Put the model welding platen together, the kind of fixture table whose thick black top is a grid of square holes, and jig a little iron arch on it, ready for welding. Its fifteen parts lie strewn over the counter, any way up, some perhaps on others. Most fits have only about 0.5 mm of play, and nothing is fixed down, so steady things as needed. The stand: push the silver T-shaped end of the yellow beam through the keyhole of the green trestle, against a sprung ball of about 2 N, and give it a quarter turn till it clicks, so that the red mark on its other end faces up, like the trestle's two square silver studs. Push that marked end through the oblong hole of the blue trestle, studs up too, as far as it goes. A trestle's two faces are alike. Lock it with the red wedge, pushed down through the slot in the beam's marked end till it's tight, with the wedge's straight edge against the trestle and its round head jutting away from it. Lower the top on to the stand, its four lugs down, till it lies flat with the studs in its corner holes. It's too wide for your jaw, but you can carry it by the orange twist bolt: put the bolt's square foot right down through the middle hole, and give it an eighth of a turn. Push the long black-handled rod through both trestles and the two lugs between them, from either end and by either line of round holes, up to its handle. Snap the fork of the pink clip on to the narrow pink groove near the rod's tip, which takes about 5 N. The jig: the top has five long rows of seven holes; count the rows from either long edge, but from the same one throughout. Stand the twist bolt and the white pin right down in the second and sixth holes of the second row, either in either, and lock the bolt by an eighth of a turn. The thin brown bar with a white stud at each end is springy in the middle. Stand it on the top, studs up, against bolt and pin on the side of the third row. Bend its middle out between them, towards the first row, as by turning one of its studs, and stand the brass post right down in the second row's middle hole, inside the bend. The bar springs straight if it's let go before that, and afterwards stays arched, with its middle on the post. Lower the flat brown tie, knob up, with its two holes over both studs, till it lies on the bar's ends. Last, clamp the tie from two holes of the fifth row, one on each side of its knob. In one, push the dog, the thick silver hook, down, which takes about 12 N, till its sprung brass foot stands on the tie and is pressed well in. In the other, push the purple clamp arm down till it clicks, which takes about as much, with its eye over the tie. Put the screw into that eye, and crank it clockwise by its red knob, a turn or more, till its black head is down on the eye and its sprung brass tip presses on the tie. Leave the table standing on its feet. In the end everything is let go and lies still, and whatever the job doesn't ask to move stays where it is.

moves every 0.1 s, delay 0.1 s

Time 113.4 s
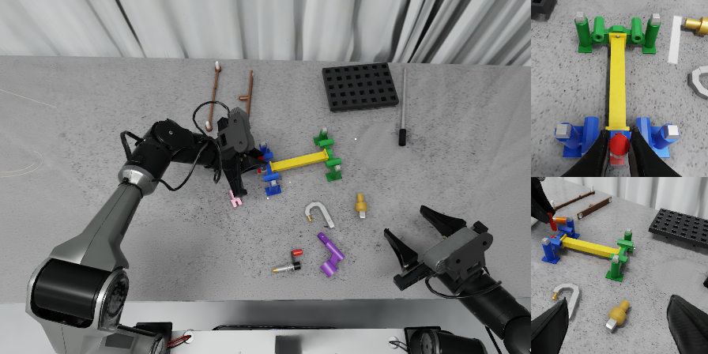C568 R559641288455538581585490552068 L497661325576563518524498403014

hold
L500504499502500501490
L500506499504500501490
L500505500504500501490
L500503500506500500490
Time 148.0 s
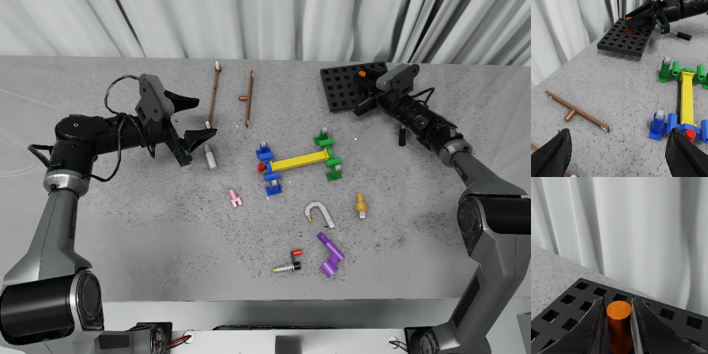C568 R554664384443517581582498558016 L469641339580539547549504413068

R503500502
R503501501
R502500501
R502500501
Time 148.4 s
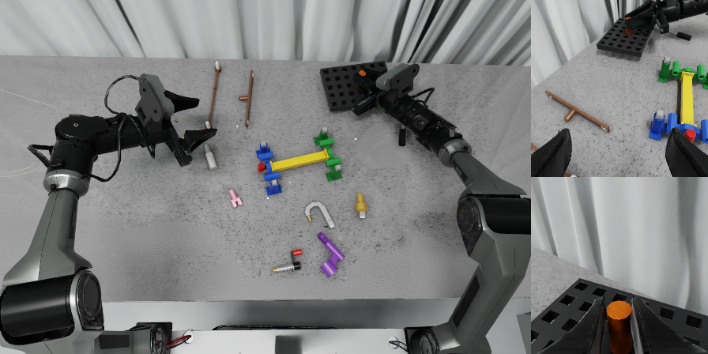C568 R554664384444517581582499557016 L469641339580539547549504413068

R502500501
R502501500
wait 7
R501494500
R500489500
R500480500
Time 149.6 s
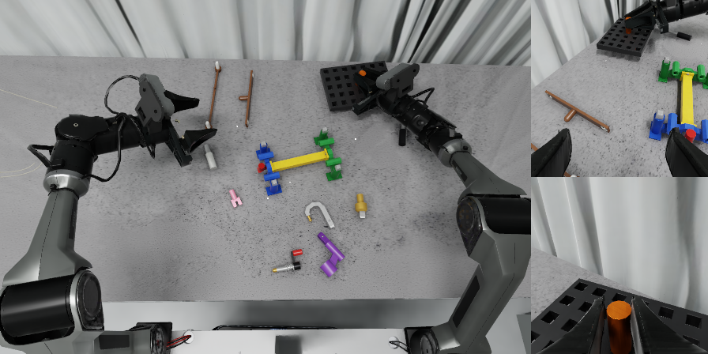C568 R555664384445518581583500556016 L469641339580539547549504413068

R499472499502499500490
R498460498503498500490
R497448498504498501490
R496439497505498501490
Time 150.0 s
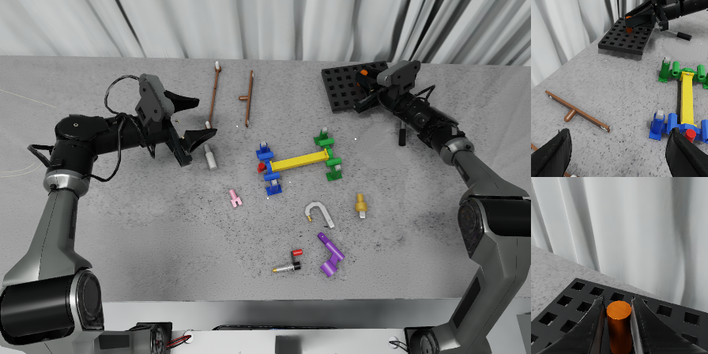C568 R556663384447524581584501555016 L469641339580539547549504413068

R495431496507497502490
R493433496509496503490
R492440495509496503490
R493451495508497503490
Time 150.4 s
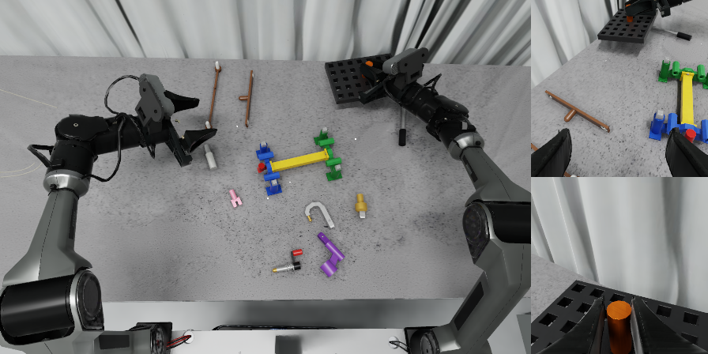C568 R557655385447524581584501555016 L469641339580539547549504413068

R493458495508497502490
R493460496508497502490
R493460496508497502490
R493460496508497503490
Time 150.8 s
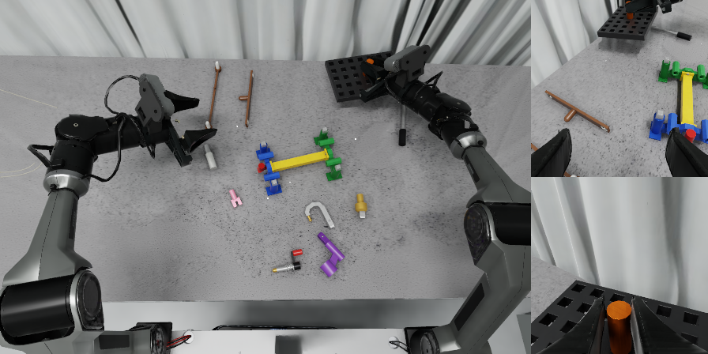C568 R556654385447525581584501555016 L469641339580539547549504413068

R493459497508498503490
R494464496507498502490
R495476497505498502490
R496490498
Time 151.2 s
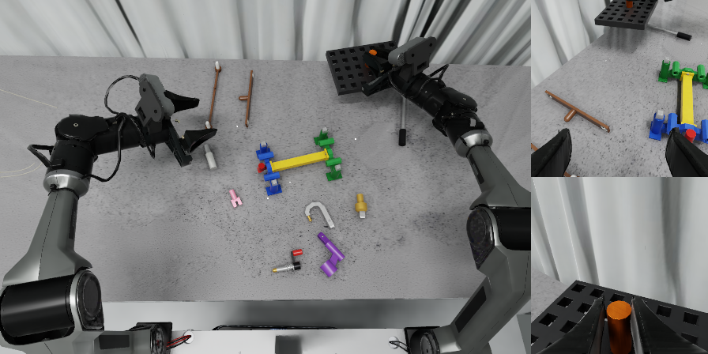C568 R555644384445518582583498556016 L469641339580539547549504413068

R498501500
R500504501
R500504501
R500504501
R500504501
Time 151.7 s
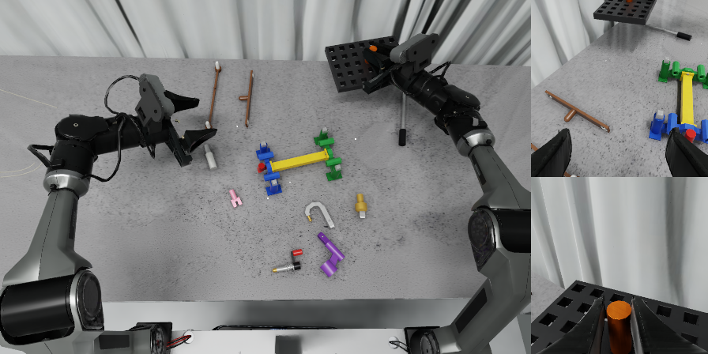C568 R555643384444517581582499557016 L469641339580539547549504413068

R500504501
R500504501
R500504501
R500503501
hold
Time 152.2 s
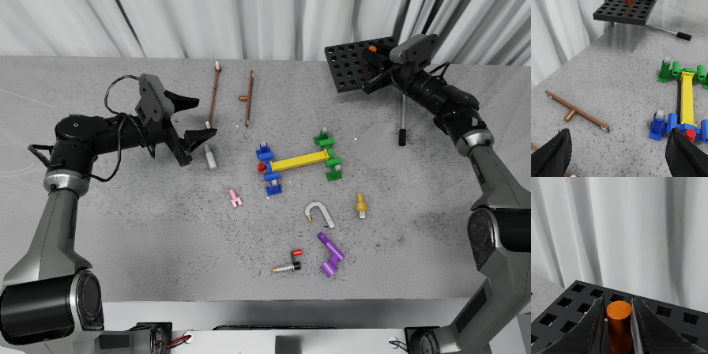C568 R555644384444517581582499557016 L469641339580539547549504413068

hold
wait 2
R490496493501499501490 L500494486500497500500
R479492487502499502490 L499488472500496500500
R477490485503499502490 L498486471500495500500
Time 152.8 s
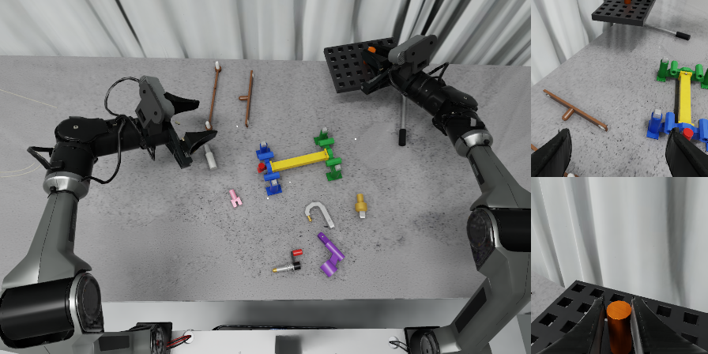C568 R554645383445517581583500556016 L469640335579539547550503413068

R473485481504498502490 L498486469500494500500
R470482478505497502490 L498490465499493501500
R471482477504497502490 L498493462499493501500
R471484474504498502490 L497496462499492501500
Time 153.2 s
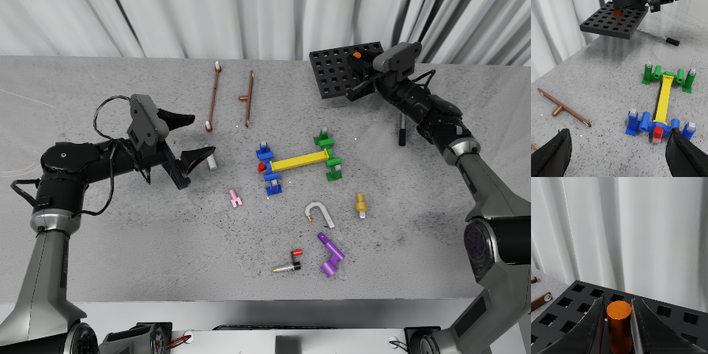C568 R543642378443514581582500558016 L469635323577538552554504416068

R471486472504498502490 L497500462499491501500
R471488471504497502490 L497503464498491500500
R472489470503497501490 L497508464498490500500
R472490468503497501490 L497512465498490500500
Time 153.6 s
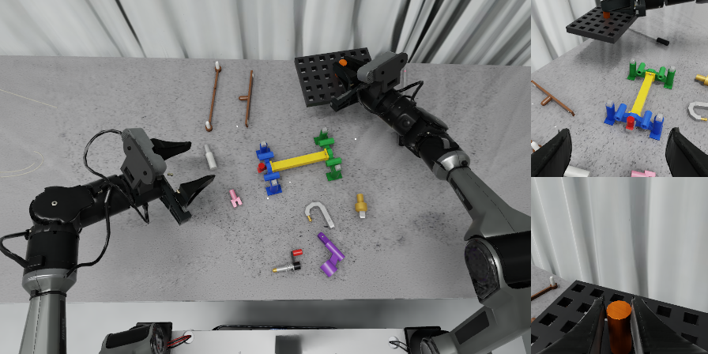C568 R535639370443512581582501557016 L470633308574537556559504420068

R473491468503496501490 L497515467498490500500
R473493464503496501490 L496519470498490500500
R473495461503495501490 L495522473498489500500
R476496465503495500490 L494521480497490500500
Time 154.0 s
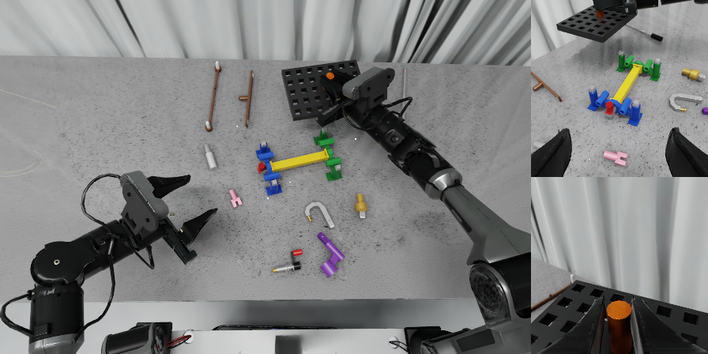C568 R528639359444513582582501557016 L471636293570536562565505424068

R476498464503495500490 L493518490497491500500
R477500461502495499490 L492515497497493500500
R479500464502495499490 L491512502497493500500
R480502463502495499490 L491510507497494500500
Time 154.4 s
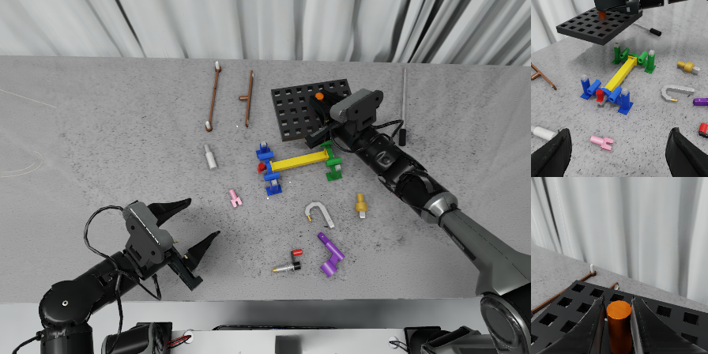C568 R522640348443516581582502557016 L471639287567535565568507427068

R481504462503494499490 L492509509496495499500
R484504467503494499490 L491508511497495499500
R485508472504494499490 L491507511497495500500
R487509478504495499490 L491506511497495500500
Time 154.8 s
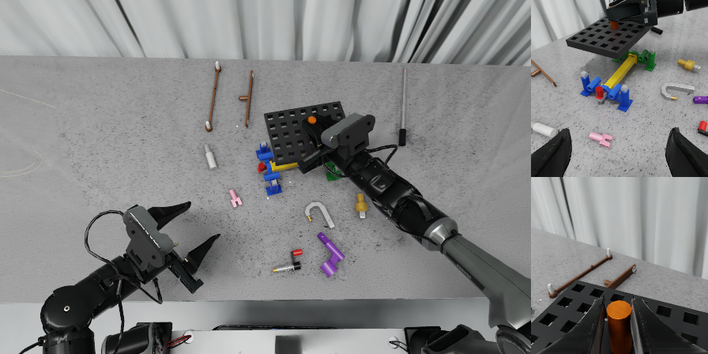C568 R519644337443520580582503558016 L471640286567536565568506427068

R488506483505495499490 L492505511497496500500
R489506490506495500490 L493505510497496500500
R490505495507495501490 L495504507498498500500
R490504498508495501490 L497502504
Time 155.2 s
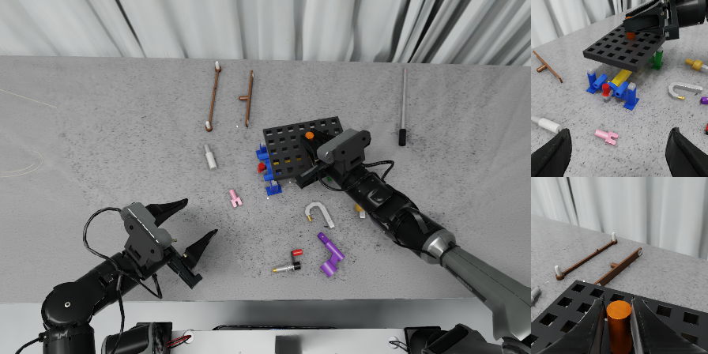C568 R519649333444523579582503557016 L469641289564537567571505430068

R489504499508494501490
R488504500508494501490
R488505499507494501490
R489505499507494501490
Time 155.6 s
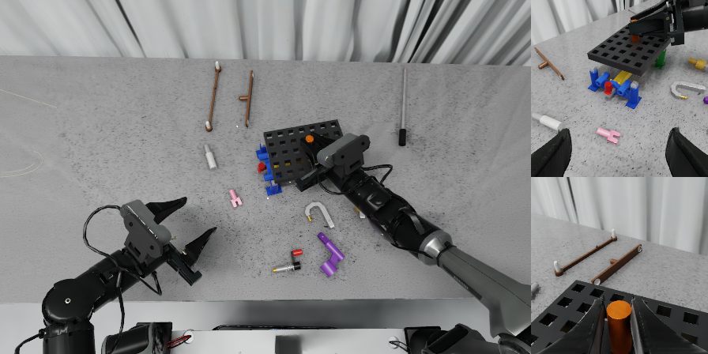C568 R519651333443523579582503558016 L469641289564537567571504430068

R489502499507495501490
R489500500508495501490
R489500500508495501490
R489499499508494501490
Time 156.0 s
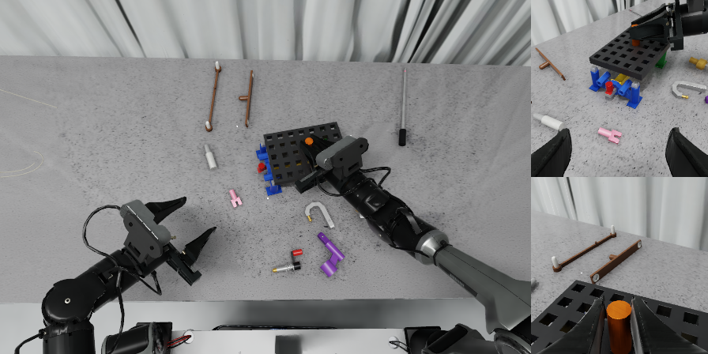C568 R519653333444523580582503557016 L469641289564537567571505430068

R489498499507494501490
R489496499507494501490
R489495499507494501490
R489495499507494501490
R489495499507494502490
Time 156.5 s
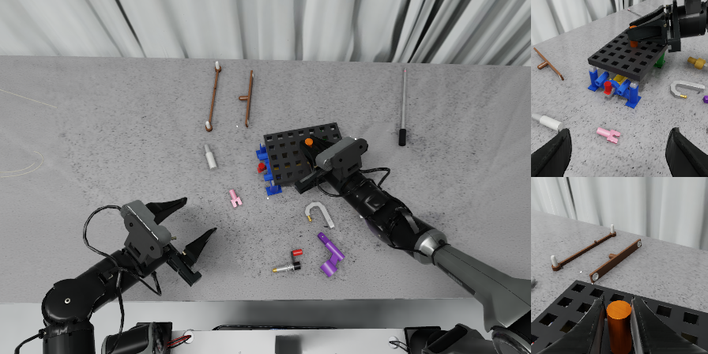C568 R519654333443523579582502558016 L469641289564537567571505429068

R491494499507495502490
R494494499505497502490
R497494500504498502490
R499495500
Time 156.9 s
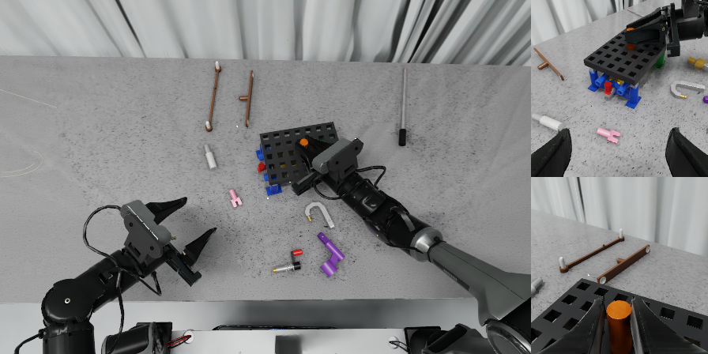C568 R517653333440519578579500561016 L469641289564537567571505429068

R500497500
hold
hold
hold
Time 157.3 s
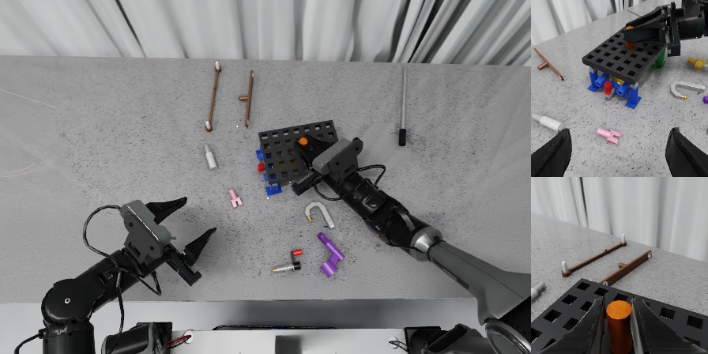C568 R516653333439517577578499562016 L469641289564537567571505429068

R500502500500497500490
R500505500500494501490
R499504500500494500490
R498503499500496500490
R499501499
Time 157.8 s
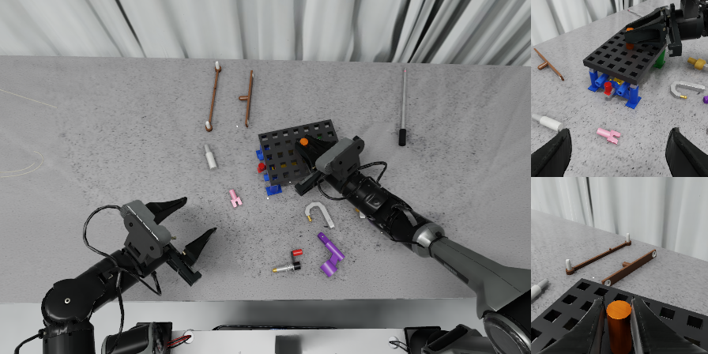C568 R516654333435517574575500566016 L469641289564537567571505429068

hold
hold
hold
hold
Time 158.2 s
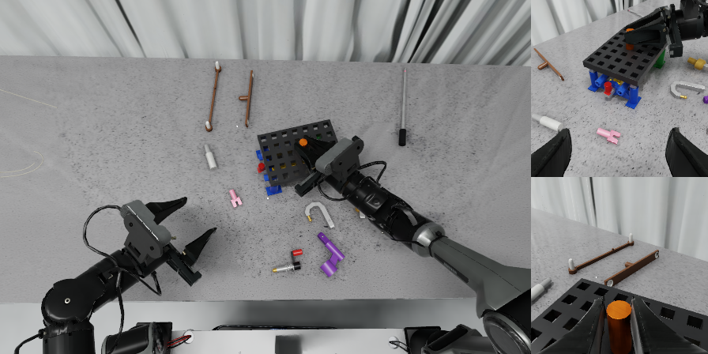C568 R516654333434516574575500566016 L469641289564537567571505429068

R500503500
R500505500
R500506500
R500506501
R500504501
R500502501
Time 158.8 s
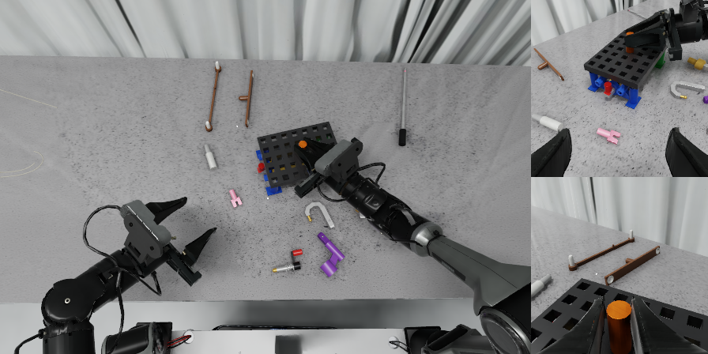C568 R516656333434517574575500567016 L469641289564537567571505429068

hold
hold
hold
hold
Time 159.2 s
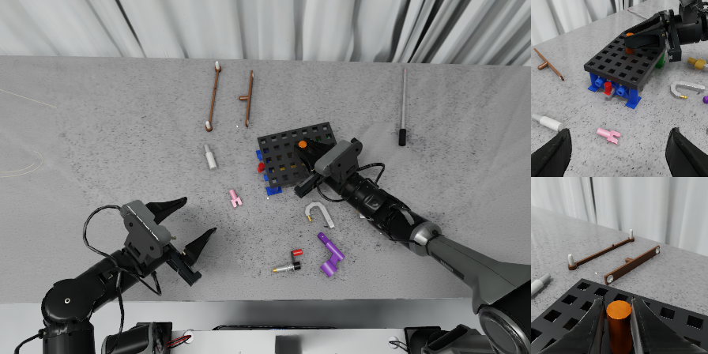C568 R516656333434517574575500566016 L469641289564537567571505429068

R501506500499501499490
R501513500
R502521499496501497490
R503527498494501495490
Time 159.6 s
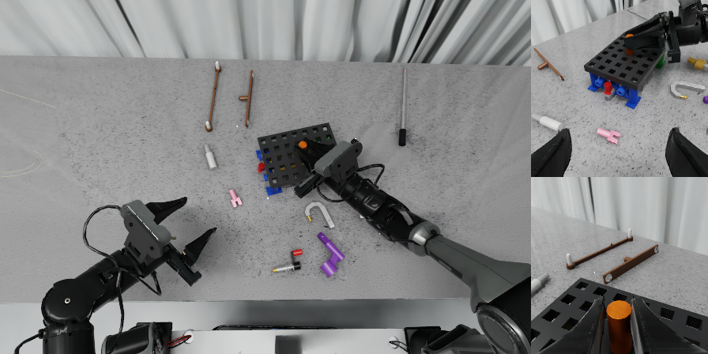C568 R516657333435516574575500566016 L469641289564537567571505429068

R504529497493500494490
R504534497491500492490
R504533497491501493490
R504532497492501493490
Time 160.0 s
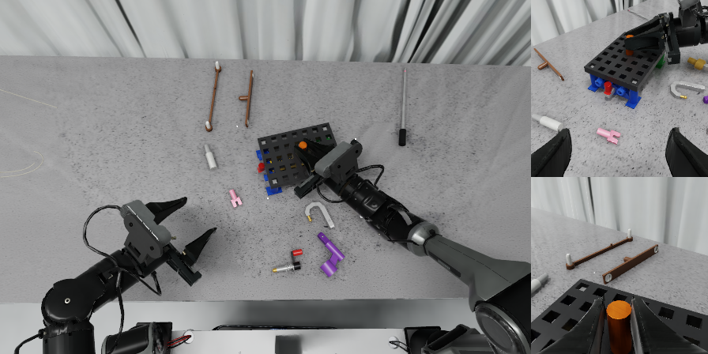C568 R516657333435516574575500566016 L469641289564537567571505429068

R503520498495500495490
R501508499498500498490
R501504500499500499490
R500500500500500500490
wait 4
R500499500500505500490
R500496501500510500490
R501497501499515500490
R502498501498518500490
R502499500498519500490
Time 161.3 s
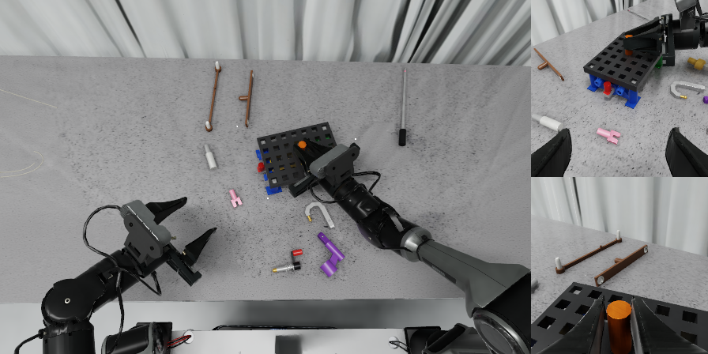C568 R516657333446516583584501555016 L469641289564537567571505429068

R502499500499520500490
R501499500499520499490
R501499500499521499490
R501499500499522499490
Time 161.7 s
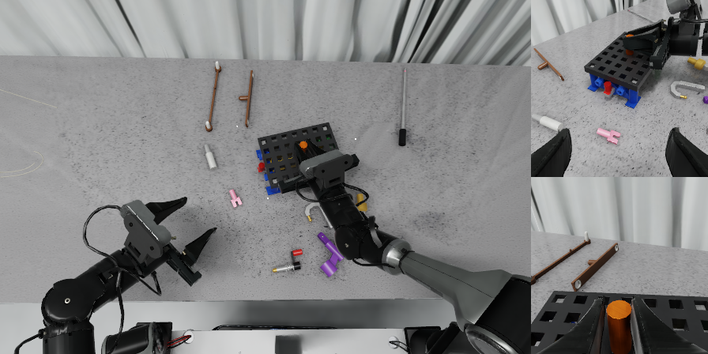C568 R517657333468517593595503532016 L469641289564537567571505429068

R500499500500523499490
R499499500500521498490
R499499499500519497490
R498499499500513497490
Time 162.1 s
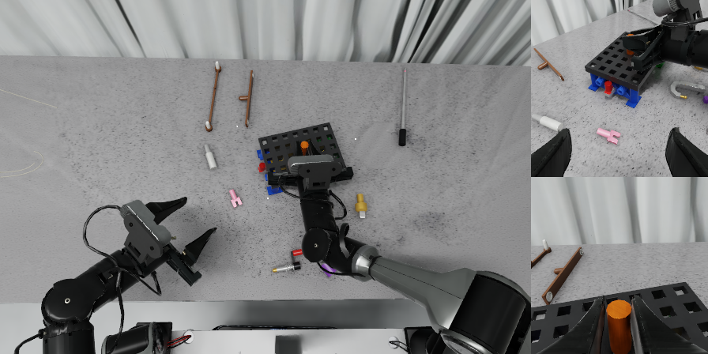C568 R519657333496518598600504503016 L469641289564537567571505429068

R496499499501508496490
R494499501501501496490
R491498501502497496490
R489498501502494496490
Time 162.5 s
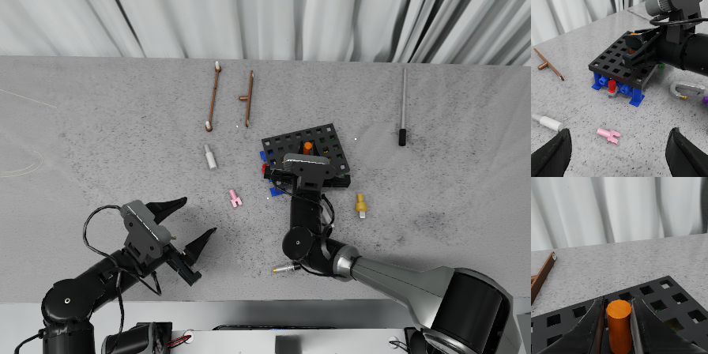C568 R521657333509519598599504490016 L469641289564537567571505429068

R488498501502493496490
R487498502502492497490
R488498502502492497490
R489498501502493497490
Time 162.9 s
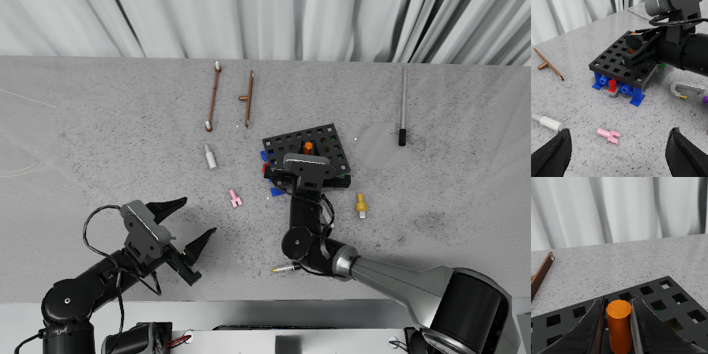C568 R521657333508519598600502491016 L469641289564537567571505429068

R490499501501494498490
R492499500500496500490
R493499499
R496499499
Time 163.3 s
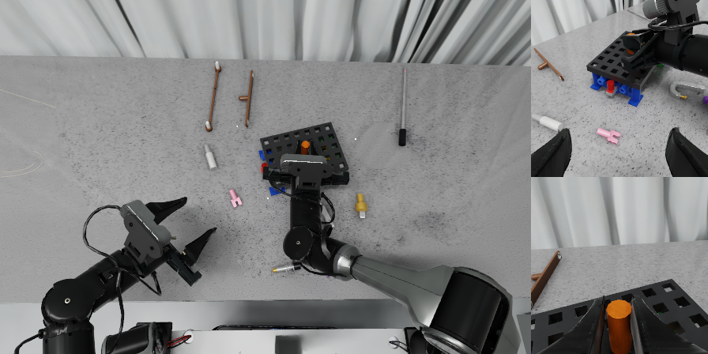C568 R519657334505518598600500495016 L469641289564537567571505429068

R497499499
R497499499
R497499499
R498499499
hold
R500496500500499500490
R501493500499498498490
R501491500
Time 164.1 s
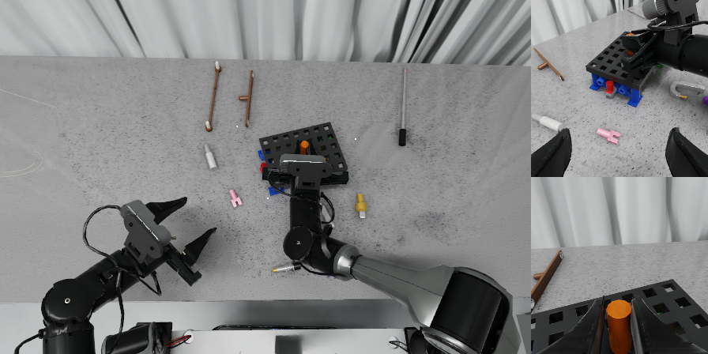C568 R518657333503519598600500497016 L469641289564537567571505429068

R501488500
R503491500
R503495500
R503498500
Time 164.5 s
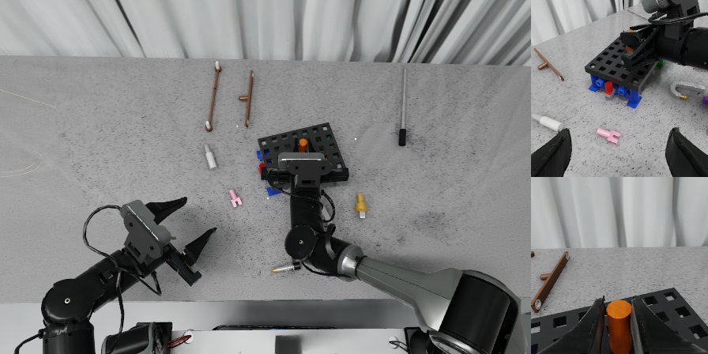C568 R518654333501518598600498499016 L469641289564537567571505429068

R503499500
R504499500
R503498500
R503499500
R503500500
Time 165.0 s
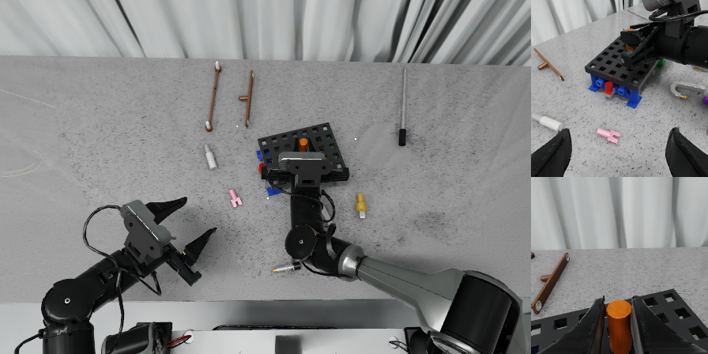C568 R518654333502518598600499499016 L469641289564537567571505429068

R502501500
R502501500
R502501500
R502501500
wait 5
R501495500
R501490500
R498480501501501500490
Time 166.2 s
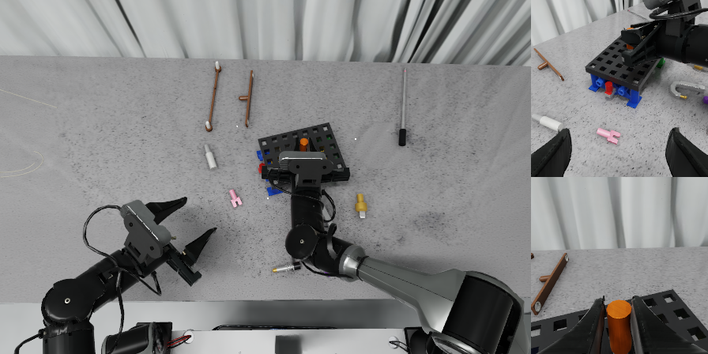C568 R518653333502519598600498498016 L469641289564537567571505429068

R494472501
R482474503
R474479504
R478488503
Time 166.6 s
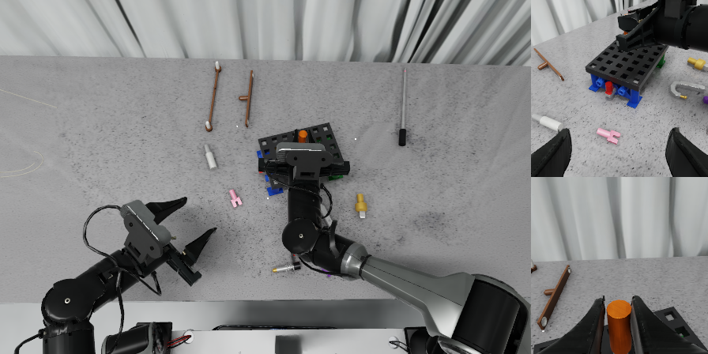C568 R515644334504518598600500496016 L469641289564537567571505429068

R479502503
R480510503
R479512503
R481511502
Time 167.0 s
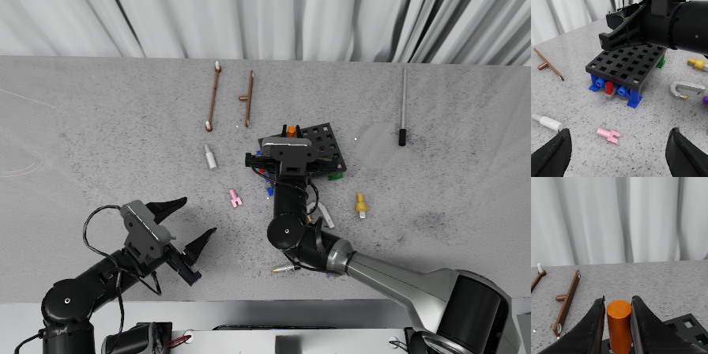C568 R510646336504518598600499496016 L469641289564537567571505429068

R485506501
R489506501
R491506501
R491507501
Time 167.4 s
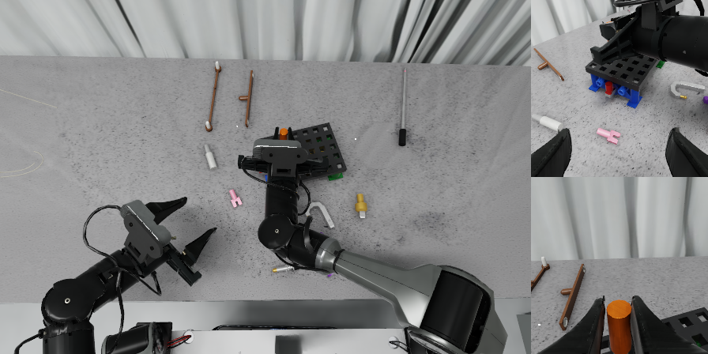C568 R507648336504519598600498496016 L469641289564537567571505429068

R491507501
R491505500
R492503500
R493500500
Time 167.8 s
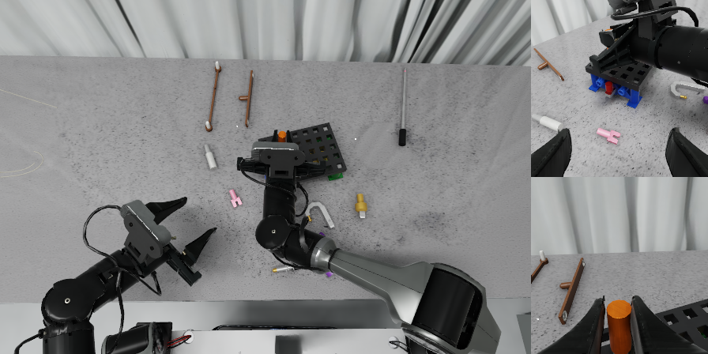C568 R507651336505520598600498495016 L469641289564537567571505429068

R494499500
R494498500
R494498500
R495498500
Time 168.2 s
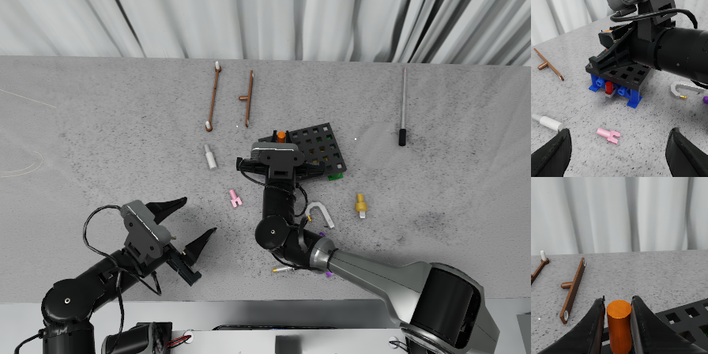C568 R506651336505519598600499496016 L469641289564537567571505429068

R495498500
R495499500
R496500500
R498500500
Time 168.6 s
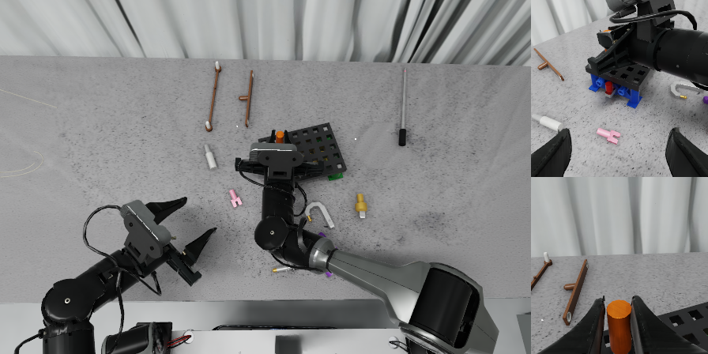C568 R505651336503518598600498497016 L469641289564537567571505429068

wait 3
R500502499
R499505499
R499506499
R500508499
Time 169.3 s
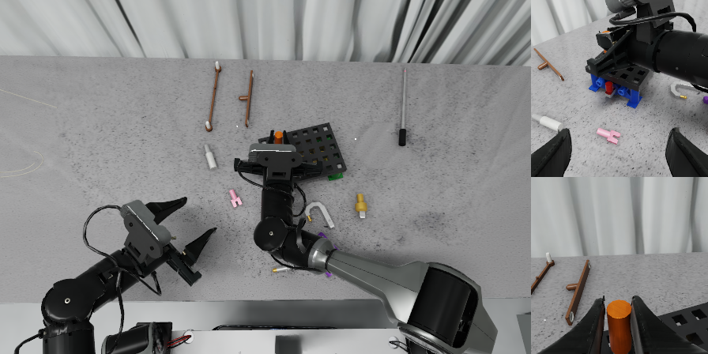C568 R505651336503517598600499497016 L469641289564537567571505429068

R501508499
R502507499
R502506499
R502505499
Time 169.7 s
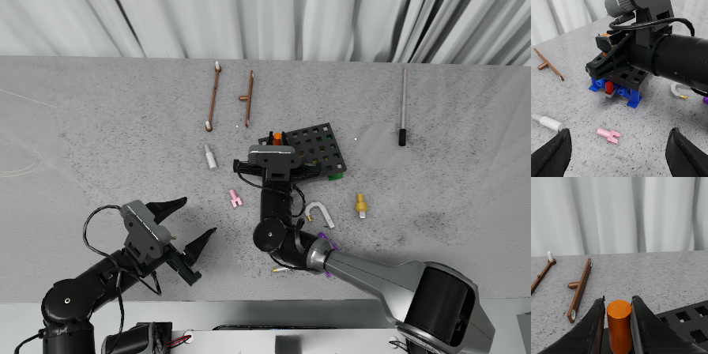C568 R504652336502517598600500497016 L469641289564537567571505429068

R502505499
R502504499
R502504499
R502504500
R502504500
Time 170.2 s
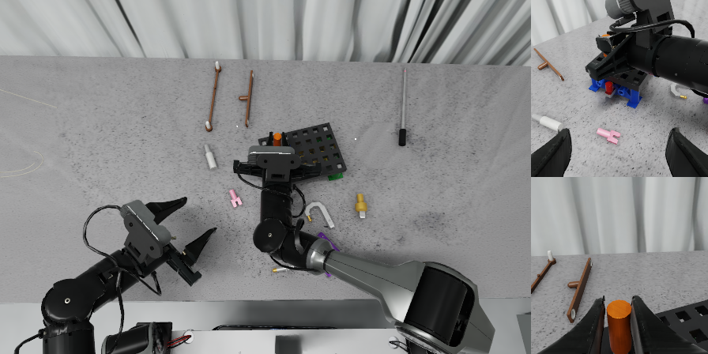C568 R505653336503517598600499498016 L469641289564537567571505429068

R501503500
hold
hold
hold
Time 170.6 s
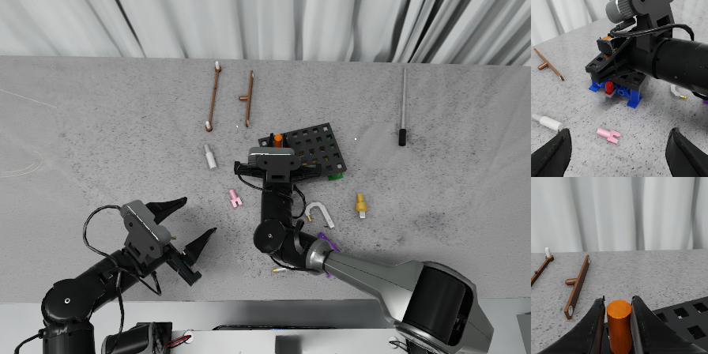C568 R505654336503518598600498497016 L469641289564537567571505429068

hold
R500505500
R500510500
R500518500498500500490
R500523499497500499490
R500524499496500499490
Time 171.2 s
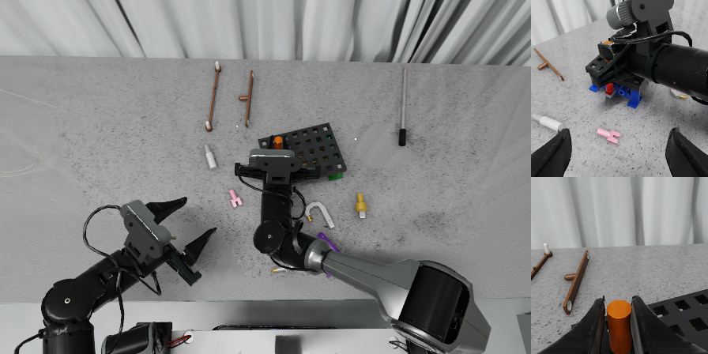C568 R505657336503519598600499497016 L469641289564537567571505429068

R500525498495499498490
R499524498494499498490
R499523498495499497490
R499523498495499497490
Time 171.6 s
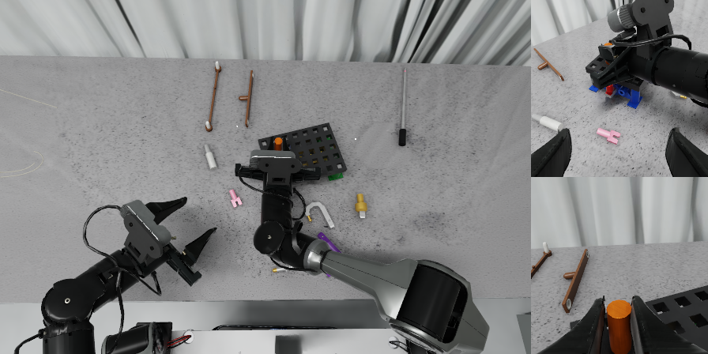C568 R505657336503518598600500497016 L469641289564537567571505429068

R499511499498499498490
R500498501501499499490
hold
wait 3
R500501501500494500490
